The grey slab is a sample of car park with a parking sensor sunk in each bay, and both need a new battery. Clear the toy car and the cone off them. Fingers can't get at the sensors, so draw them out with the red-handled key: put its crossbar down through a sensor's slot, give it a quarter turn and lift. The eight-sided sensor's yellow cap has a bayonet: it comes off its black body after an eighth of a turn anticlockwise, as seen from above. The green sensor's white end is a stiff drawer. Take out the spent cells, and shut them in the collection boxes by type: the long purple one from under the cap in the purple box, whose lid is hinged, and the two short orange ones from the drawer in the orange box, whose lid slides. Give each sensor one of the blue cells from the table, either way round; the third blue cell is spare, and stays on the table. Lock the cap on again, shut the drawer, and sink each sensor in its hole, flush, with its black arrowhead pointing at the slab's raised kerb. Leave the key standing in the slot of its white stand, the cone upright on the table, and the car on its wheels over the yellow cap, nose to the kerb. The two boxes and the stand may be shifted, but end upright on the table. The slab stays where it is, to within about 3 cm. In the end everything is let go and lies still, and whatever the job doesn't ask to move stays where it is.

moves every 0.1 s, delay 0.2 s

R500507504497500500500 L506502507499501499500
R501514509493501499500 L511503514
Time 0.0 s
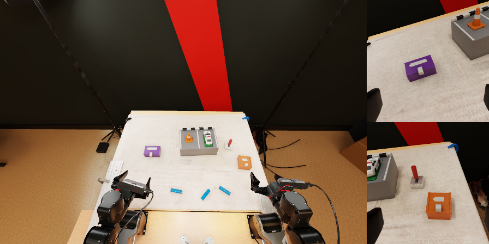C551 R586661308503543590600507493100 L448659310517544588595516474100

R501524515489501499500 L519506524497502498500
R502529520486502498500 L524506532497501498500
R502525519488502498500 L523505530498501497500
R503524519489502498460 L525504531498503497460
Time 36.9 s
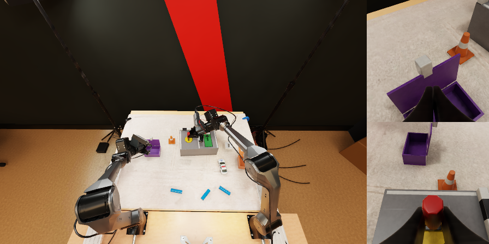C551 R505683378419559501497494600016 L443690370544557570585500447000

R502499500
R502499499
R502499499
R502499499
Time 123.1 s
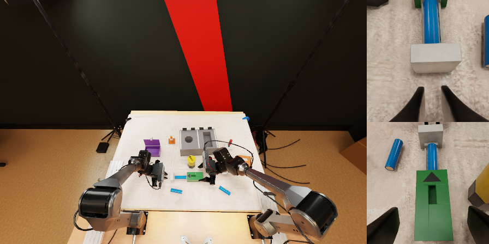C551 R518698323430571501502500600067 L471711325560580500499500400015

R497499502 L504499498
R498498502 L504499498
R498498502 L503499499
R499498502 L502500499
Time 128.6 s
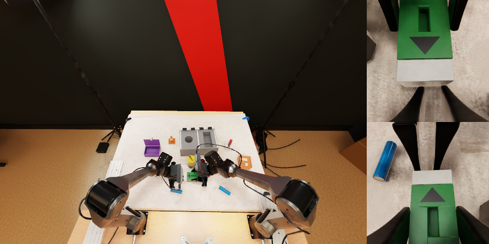C551 R509706324430571501502500600044 L494713322560580497499497400015

L507493506503501498500
L507494505503501498500
L507494506503501498500
L498492506503501498500
L489490507503501498500
R501491500 L488489510503498495500
R501482500500502500490 L489489511503494493500
R501471500499507501490 L493491509502492493500
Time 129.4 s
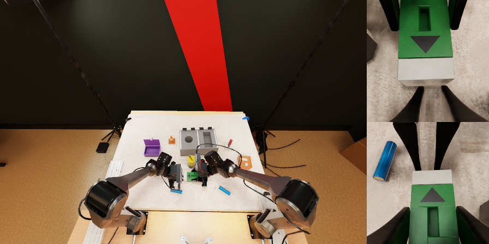C551 R509706324430571501502500600044 L494712323561579497498498400015

R500460501499513502490 L495494508501492493500
R498450502500517504490 L498495508501492493500
R498446502500520504490 L500495509502491493500
R499457502500516504490 L500496507502493494500
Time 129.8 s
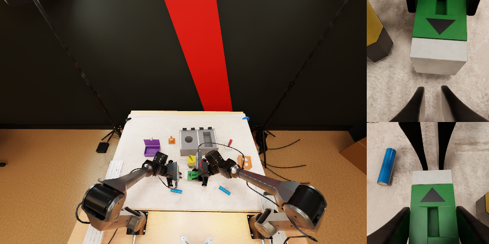C551 R510702323431572504509503600044 L492711325566575502504499400015

R500457503499517504490 L500495509502491493540
R501454505500519504490 L502494511502489491540
R503452511500523505490 L503494514503487488540
R505453517500524505490 L504493516504485487524
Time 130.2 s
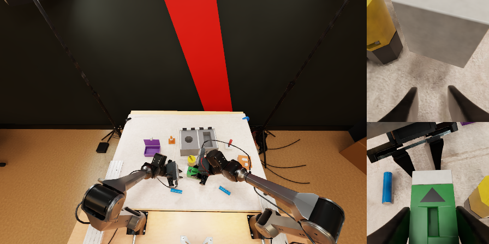C551 R510690324432572517528504596044 L493710327571570507511499401028

R510461526501525505490 L505494516504485487511
R513468531501525505490 L505495516504484487500
R517476537501525505490 L505496516504484488500
R520480542502525505490 L505496515505484488500
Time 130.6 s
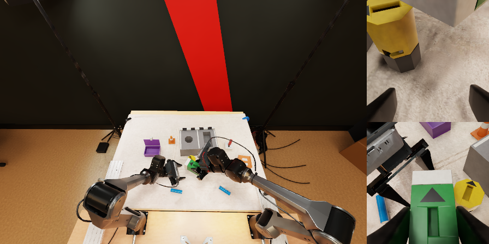C551 R512679329438571534554508584044 L496708331579558522527499404070

R515483533503518504490 L502497512504488492500
R514486535503517504490 L501496511504490494500
R514487539503519505490 L501497511504490494500
R512486535503516505490 L500499508503491496500
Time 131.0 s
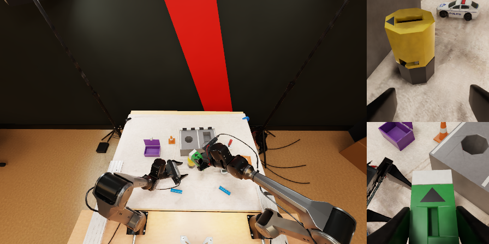C551 R517677338446570546572509569044 L498708335581548534539498408070

R514485538504518505490 L499499508503492496500
R516485541504519505490 L499498508503492496500
R513485536504516504490 L498499506503493497500
R515485538504518504490 L498499505502494498500
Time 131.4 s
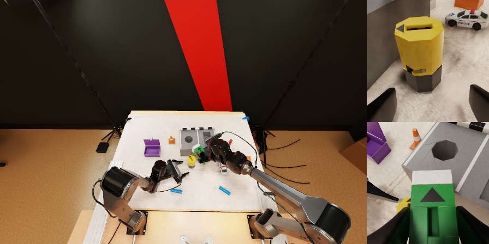C551 R522677348455570556583511554044 L500707337581541541546499411070

R516485541505520504490 L497499505502495499500
R514485535505517504490 L497500504501496500500
R516484538505518504490 L496501503501496500500
R517484540505519504490 L496501502500497500500
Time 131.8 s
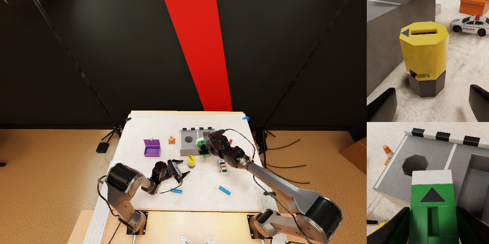C551 R527677358465569564592512537044 L500706338581538545549499413070

R515484535505516504490 L496501502500497501500
R515484533505516504490 L496501502500497501500
R514484531505515503490 L497501502
R513484530505514503490 L498500501
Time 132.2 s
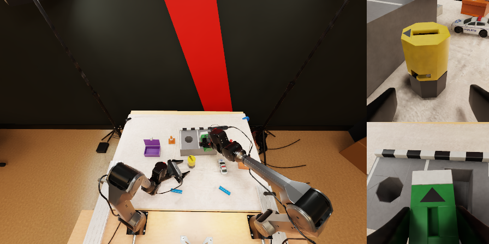C551 R531677367475568569597514522044 L500706338581537546550499413070

R511484523505511502490
R509489517505508502490
R507493513505506502490
R506495512505505502490
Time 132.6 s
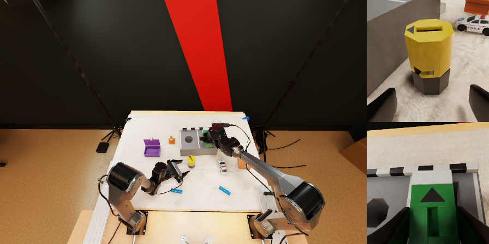C551 R534677374484567573599515509044 L500707339579538548552499415070

R506495511504504501490
R506497508504503501490
R505499506503503501490
R505498505503502501490
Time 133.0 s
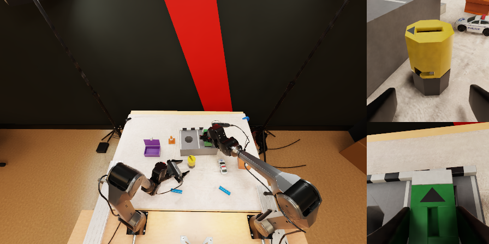C551 R535679377486566574599516505044 L500707339579538548552499415070

R505497505503502500490
R505496505503502500490
R505494505504502501490
R505493504504502501490
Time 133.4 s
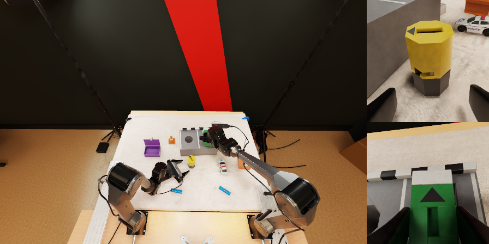C551 R535681377486566574599516504044 L500707339579538548552500415070

R505491504504502501490
R505490504503502500490
R505490504503502500490
R505490504503502500490
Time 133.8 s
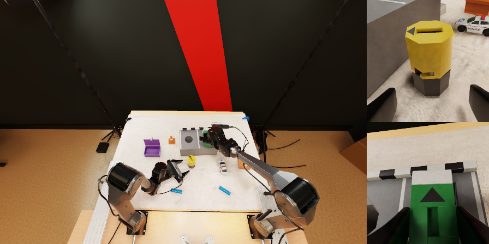C551 R535682377486566574599516504044 L500707339579538548552500415070

R504491504503502500490
R502491503
R501492502
R500493501
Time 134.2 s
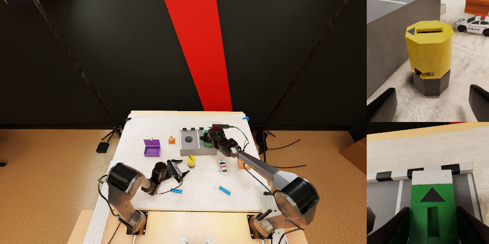C551 R536682378488565575599515503044 L500707339579538548552500415070

R499494501
R499496501
R499498501
R499498501
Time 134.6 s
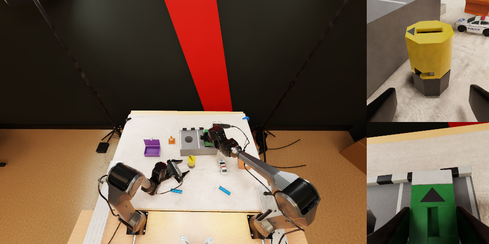C551 R536681378488564576599515503044 L500707339579538548552500415070

R499498500
hold
hold
hold
hold
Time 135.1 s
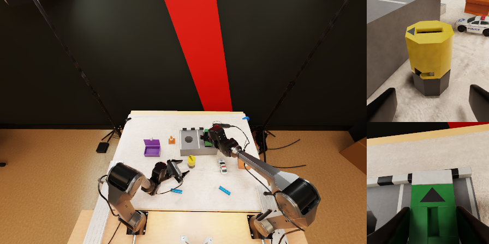C551 R536680378488564576599515503044 L500707339579538548552500415070

R500503501 L505503504
R501506501501500501490 L511506508
R501509501 L518509513
R502513500 L522508517
R503516498 L518504515
R506516496497500497490 L515503513
R507516494496500496490 L514503512
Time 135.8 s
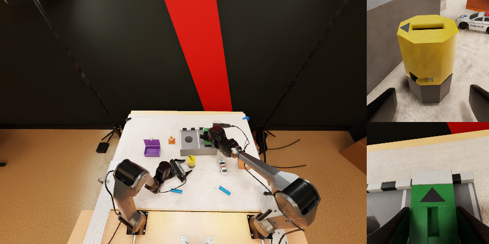C551 R536679380487561578598517503044 L504710341579539547552499415070

R506517495494500493490 L513503511
R505519496491500490490 L511502510
R502520497491500489490 L509501508
R499520499492500491490 L507500507
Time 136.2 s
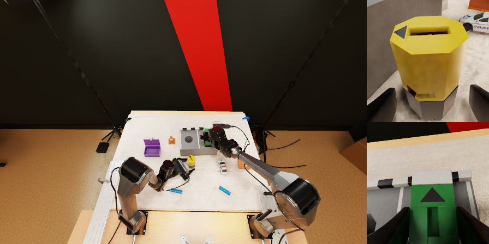C551 R537680379489562578599514503044 L508712343579540547552499415070

R498519498494500493490 L506499506
R497519497495499495490 L505498505
R496519497495499496490 L504498505
R497519497495499496490 L503498505
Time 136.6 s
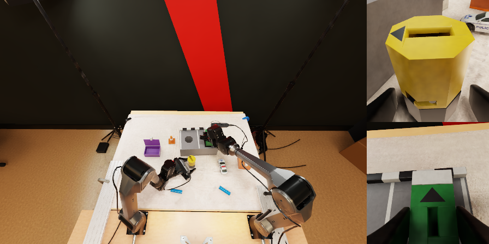C551 R538683380494566575600507501044 L509712344579540547552499415070

R498519497495500496490 L503498505
R499518497496500496490 L502499504
R499516496496500497490 L501499502
R500515496496499497490
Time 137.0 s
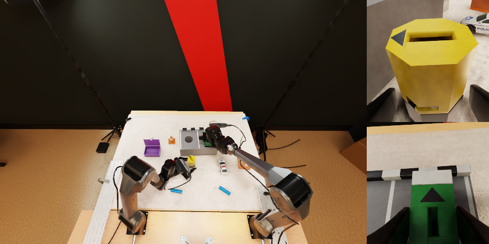C551 R537684380495567574600506502044 L510712345579539548552499415070

R500515496496499498490
R500515496496499498490
R500515496496499498490
R500514496496499498490
R500514496496500498490
R500513496496500498490
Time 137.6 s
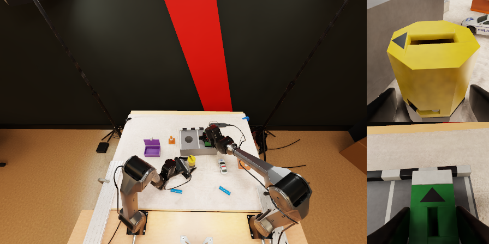C551 R536684380495567574600505502044 L510712345579538548552500415070

R500512495497500499490
R501512495497500499490
R501511495497500499490
R501511495497499499490
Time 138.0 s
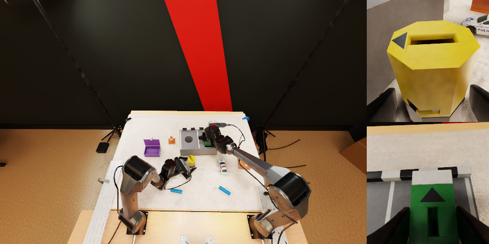C551 R536685381496567574600505501044 L510712345579538548552500415070

R501510496497499499490
R500506495499499499490 L500500500500500499460
R500502494500500499490 L500500500500500499460
R500499493502500499490 L500500500500500500460
R499496491503499500490 L500500500500500500460
R499493491504499500490 L500500500500500500460
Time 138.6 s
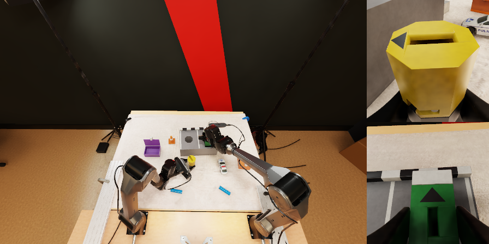C551 R536685381496567574600504501044 L510712345579538548552500415046

R499490491504499500490 L500500500500500500460
R500490492504499500490
R500486495504500501490
R500487497502500501490
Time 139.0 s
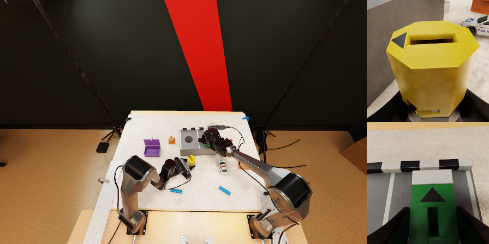C551 R536687378497567574600503502044 L510712345579538548552499415046

R500489498499500501490
R499492499498500501490
R499494501497500501490
R499494500
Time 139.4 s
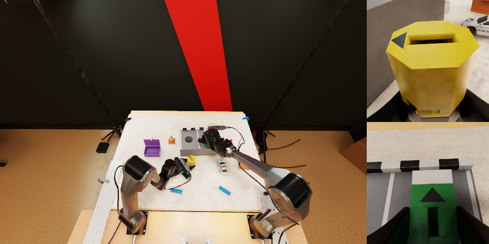C551 R536687378497567574600503502044 L510712345579538548552499415046

R499496501
R500497502499500501490
R500496502
R500495502
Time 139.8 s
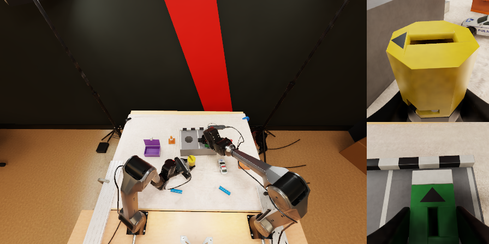C551 R536688378497569572600502502044 L510712345579538548552499415046

R499493502
R499491502
R499489502
R499488502502500502490
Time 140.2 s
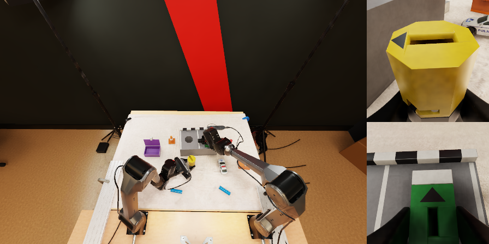C551 R536691379497571570600502502044 L510712345579538548552499415046

R499487502502500502490
R499488501502500502490
R499488501
R499489501
R499489501
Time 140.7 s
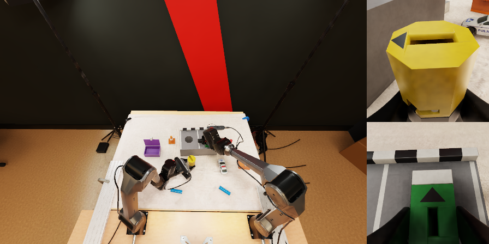C551 R536691379497571570600502502044 L510712345579538548552499415046

R499490501
R499491501
R499491501
R499495502
R499498504
R499500504
R499501503
R500501503
R500501503
R500501503
R499500503
R500501503502501501517
R500500503502501501517
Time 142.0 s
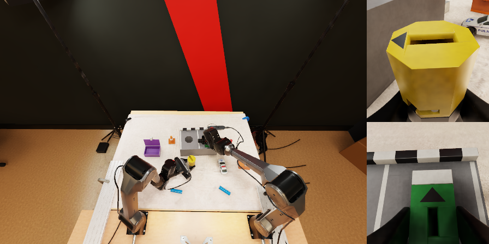C551 R536691379497571570600503502044 L510712345579538548552499415046

R500500503501501501514
hold
R501502500
R500502499
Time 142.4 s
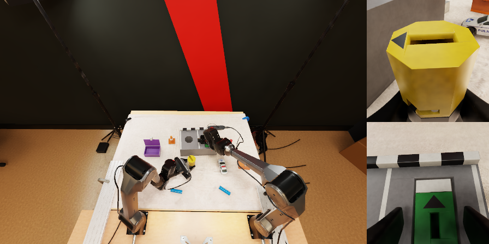C551 R536691379496570571600504502059 L510712345579538548552499415046

R500502500
R501502500
R501493498
R501485496500499499500
R498479489499494499511
R494473484500488499511
R489473476500481499506
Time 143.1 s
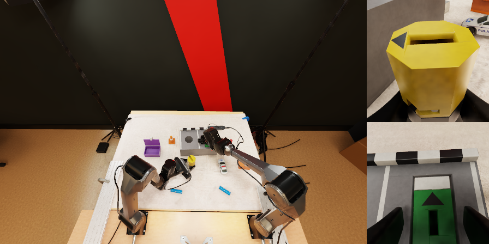C551 R536690378496571570600503502061 L510712345579538548552499415046

R487478468499477498500
R486485462498475498500
R487488460497474497500
R487488461497473497500
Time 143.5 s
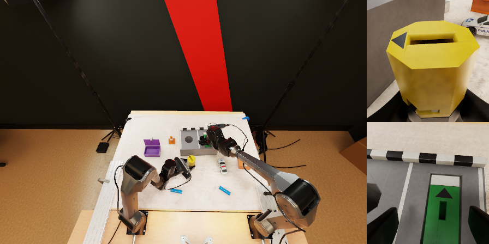C551 R533682372484571568598504520069 L510712345579538548552499415046

R487487461498473497500
R486489461498473497500
R486491462498473497500
R486495465498473496500
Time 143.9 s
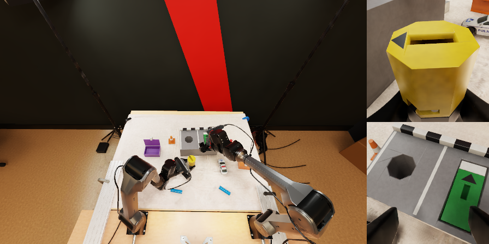C551 R528678361467573559589503546069 L510712345579538548552499415046

R486498467498474496500
R485503471499474496500
R484506475499473497500
R483510480500473497500
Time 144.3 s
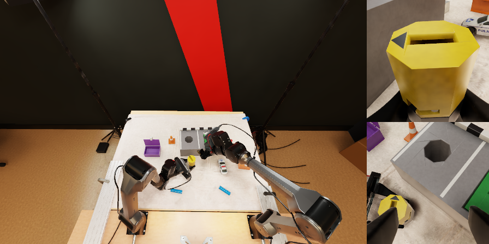C551 R524677352456576548576502565069 L510712345579538548552499415046

R482515483500473497500
R481522489500473497500
R480525493500473497500
R480526496500476497500
